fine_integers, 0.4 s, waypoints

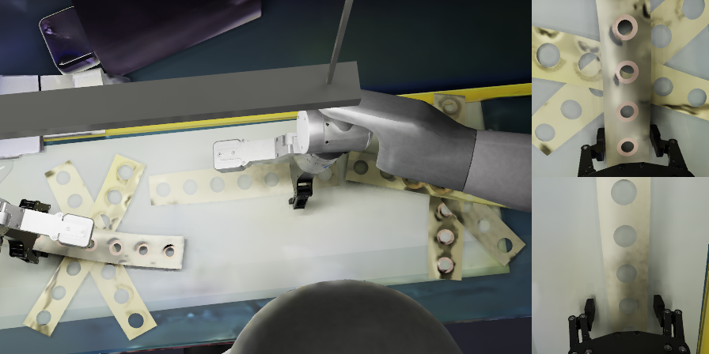R 349 -13 29, -1 17 -98, 100 2 -1, 70. L 289 394 25, -5 -17 -98, -97 23 1, 53. Camera 113 51 1118, 21 -2 -98, -9 -100 0
34871,-1322,2945,-21087,-21432,-1771,7025,28929,39354,2471,18618,-23412,1497,5285

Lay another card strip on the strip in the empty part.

34490,-5694,4827,-21518,-21017,-1868,7052,29550,36957,4877,18958,-23249,1597,4188
